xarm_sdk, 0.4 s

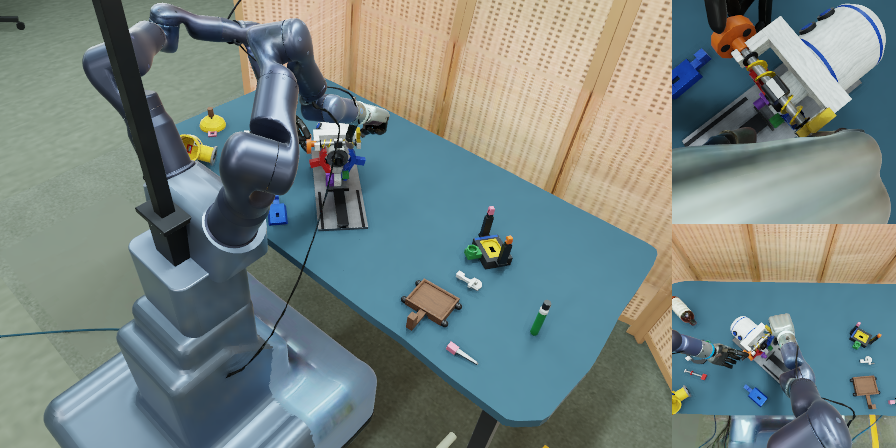R 490 29 173, -8 42 -91, 98 19 0, 52, tips -13 85 128, -27 128 150, -30 77 98, -43 78 81, -58 81 72. L 409 137 146, 7 -97 -22, 20 23 -95, 53, tips -2 85 127, 15 127 150, 17 78 90, 32 83 76, 51 85 69. Camera -399 -758 994, 52 50 -69, 70 -71 1
right.set_servo_cartesian([490.3, 29.4, 173.3, -179.9, -25.0, 101.0])
right.set_gripper_position(462)
right.move_thumb(-12.5, 84.9, 128.2)
right.move_index(-26.8, 127.5, 149.6)
right.move_middle(-29.7, 76.6, 97.7)
right.move_ring(-42.8, 78.3, 81.2)
right.move_little(-58.4, 81.0, 72.2)
left.set_servo_cartesian([409.0, 137.0, 146.4, -103.1, 12.0, -178.6])
left.set_gripper_position(475)
left.move_thumb(-1.8, 85.0, 126.7)
left.move_index(14.5, 126.6, 149.7)
left.move_middle(16.8, 78.2, 90.4)
left.move_ring(31.8, 83.3, 75.8)
left.move_little(50.5, 85.5, 68.5)

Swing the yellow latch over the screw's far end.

right.set_servo_cartesian([490.4, 29.4, 173.4, -179.9, -24.9, 100.9])
right.set_gripper_position(495)
right.move_thumb(-12.5, 85.0, 128.1)
right.move_index(-26.8, 127.0, 149.6)
right.move_ring(-42.9, 78.2, 81.4)
left.set_servo_cartesian([413.1, 133.9, 146.3, -102.8, 12.3, -178.5])
left.set_gripper_position(49)
left.move_thumb(-1.8, 84.8, 127.0)
left.move_index(14.5, 126.2, 149.7)
